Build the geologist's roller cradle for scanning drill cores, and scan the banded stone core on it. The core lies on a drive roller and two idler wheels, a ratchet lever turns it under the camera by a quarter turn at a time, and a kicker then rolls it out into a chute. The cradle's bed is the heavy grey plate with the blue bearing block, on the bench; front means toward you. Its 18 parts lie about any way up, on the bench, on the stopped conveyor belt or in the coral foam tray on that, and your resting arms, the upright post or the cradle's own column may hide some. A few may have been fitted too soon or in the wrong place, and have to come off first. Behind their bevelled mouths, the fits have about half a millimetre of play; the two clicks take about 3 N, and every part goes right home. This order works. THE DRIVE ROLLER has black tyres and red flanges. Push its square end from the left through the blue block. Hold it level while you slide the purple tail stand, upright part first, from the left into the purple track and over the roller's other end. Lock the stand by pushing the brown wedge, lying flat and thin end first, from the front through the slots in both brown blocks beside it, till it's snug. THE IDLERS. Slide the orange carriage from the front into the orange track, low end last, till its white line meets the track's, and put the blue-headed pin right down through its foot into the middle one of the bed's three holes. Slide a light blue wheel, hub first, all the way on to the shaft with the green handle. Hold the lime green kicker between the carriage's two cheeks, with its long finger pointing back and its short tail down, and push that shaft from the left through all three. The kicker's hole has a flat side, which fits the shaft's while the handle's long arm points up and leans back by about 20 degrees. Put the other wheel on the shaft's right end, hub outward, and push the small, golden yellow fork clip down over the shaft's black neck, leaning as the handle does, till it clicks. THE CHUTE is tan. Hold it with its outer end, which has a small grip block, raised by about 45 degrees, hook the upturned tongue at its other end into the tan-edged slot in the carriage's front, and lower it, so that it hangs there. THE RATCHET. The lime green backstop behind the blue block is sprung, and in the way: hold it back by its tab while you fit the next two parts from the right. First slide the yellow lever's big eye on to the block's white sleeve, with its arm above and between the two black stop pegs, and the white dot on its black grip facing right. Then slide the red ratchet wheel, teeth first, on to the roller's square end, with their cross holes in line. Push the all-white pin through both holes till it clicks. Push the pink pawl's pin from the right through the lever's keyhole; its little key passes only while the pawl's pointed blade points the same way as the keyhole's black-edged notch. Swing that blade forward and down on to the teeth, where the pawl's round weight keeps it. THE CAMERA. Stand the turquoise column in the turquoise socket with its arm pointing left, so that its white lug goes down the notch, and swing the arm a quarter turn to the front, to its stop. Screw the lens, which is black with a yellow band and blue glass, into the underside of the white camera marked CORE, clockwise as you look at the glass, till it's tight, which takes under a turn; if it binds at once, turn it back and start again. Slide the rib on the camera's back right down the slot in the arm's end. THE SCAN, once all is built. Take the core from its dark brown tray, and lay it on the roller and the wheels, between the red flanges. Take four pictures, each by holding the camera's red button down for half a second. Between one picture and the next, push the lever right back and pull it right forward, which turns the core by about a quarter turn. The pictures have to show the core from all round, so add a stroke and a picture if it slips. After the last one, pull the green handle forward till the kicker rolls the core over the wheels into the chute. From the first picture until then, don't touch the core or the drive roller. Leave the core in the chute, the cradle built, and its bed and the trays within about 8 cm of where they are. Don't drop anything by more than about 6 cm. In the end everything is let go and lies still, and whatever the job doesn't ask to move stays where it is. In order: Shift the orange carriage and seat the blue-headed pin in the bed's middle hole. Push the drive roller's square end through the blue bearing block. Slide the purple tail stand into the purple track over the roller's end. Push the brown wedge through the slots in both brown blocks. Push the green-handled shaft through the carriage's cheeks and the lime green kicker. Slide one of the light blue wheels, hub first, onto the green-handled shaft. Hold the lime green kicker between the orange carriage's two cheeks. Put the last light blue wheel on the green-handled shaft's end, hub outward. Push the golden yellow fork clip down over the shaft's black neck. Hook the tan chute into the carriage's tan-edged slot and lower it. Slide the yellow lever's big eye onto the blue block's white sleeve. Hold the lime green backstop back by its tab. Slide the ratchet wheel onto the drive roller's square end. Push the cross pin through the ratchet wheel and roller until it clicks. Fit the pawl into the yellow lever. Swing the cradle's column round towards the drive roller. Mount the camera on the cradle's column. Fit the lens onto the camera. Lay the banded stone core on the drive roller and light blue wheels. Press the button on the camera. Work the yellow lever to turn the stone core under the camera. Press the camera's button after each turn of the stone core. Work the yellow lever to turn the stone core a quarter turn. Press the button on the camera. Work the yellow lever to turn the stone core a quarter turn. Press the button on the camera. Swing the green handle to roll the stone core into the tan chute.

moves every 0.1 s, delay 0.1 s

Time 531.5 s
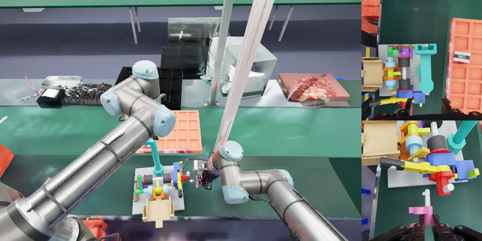C547 R522712354474596512498487599015 L474659381501600501492499600048

R486505501502494500490
R487505502502494500490
R490504501501496500490
R492505501
R494505502
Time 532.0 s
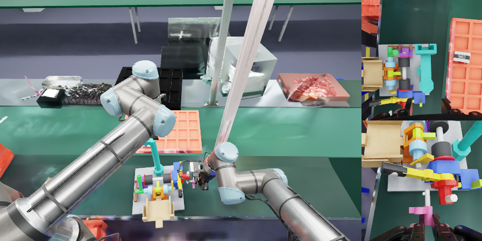C547 R519714355473596512493486599015 L474659381501600501492499600048

R495506502
R496506502
R496506502
R497506501
R497506501
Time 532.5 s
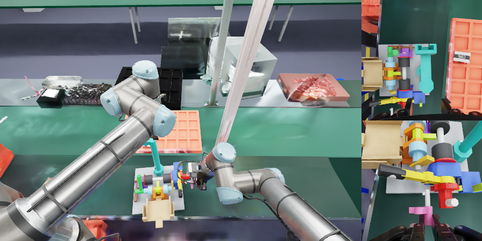C547 R517716355473596512492486599015 L474659381501600501492499600048

R498505500
R498505500
R498505500
R498504500
R498504500
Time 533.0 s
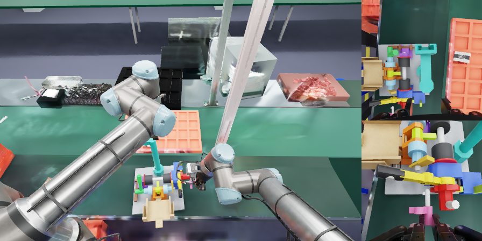C547 R517717355473596512492486599015 L474659381501600501492499600048

R498504500
R498504500
R499504500
R499504500
R499504500
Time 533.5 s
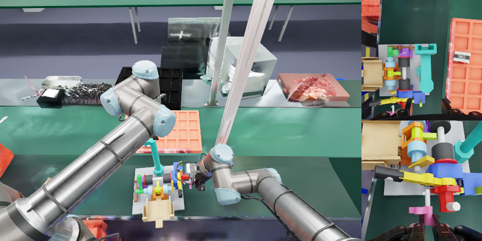C547 R516718356473596512492486599015 L474659381501600501492499600048

R498504500
R499504500
R499503500
R500502500
hold
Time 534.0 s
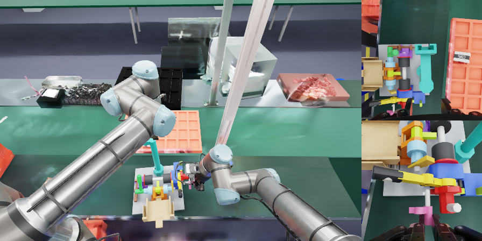C547 R515719356473596512492486599015 L474659381501600501492499600048

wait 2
R499501498501501500490
R497501498502502499490
R496501497503503498490
R495500498503502499490
R495500499
R495500499
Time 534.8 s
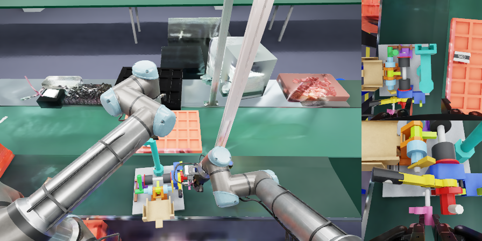C547 R514719355474596514494484598015 L474659381501600501492499600048

R495499500
R495500500
R496500500
R496500500
R496499501
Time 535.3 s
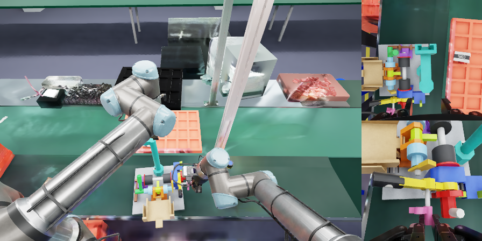C547 R513719355474595515494483598015 L474659381501600501492499600048

R496499500
R495499500
R495499500
R495499500
R495500500
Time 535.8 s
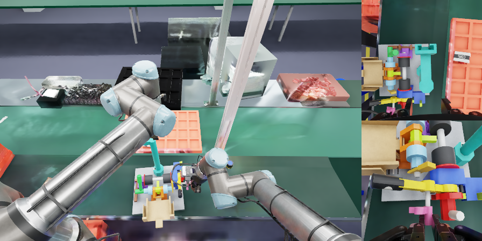C547 R512719355474595515494483598015 L474659381501600501492499600048

R496500500
R497500500
R497500500
hold
hold
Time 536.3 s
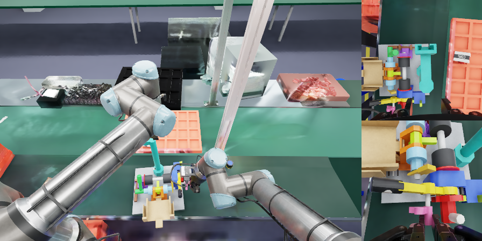C547 R511719355474595515494483598015 L474659381501600501492499600048

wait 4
R499500500500500499490
R498500500
R496500500
R495500500501500499490
R496500500
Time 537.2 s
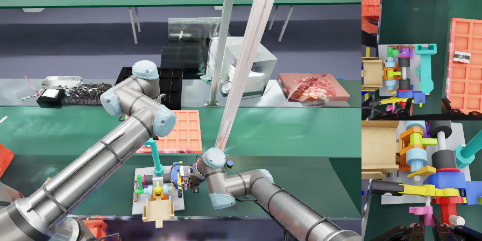C547 R510719355475596515494483598015 L474659381501600501492499600048

R495500500
R496500500
R496500500
R496500500
R496500500
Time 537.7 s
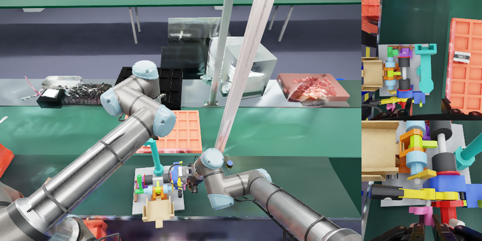C547 R509719355475596516494482598015 L474659381501600501492499600048

R496501500
R496501500
R496500500
R497500500
R497500500
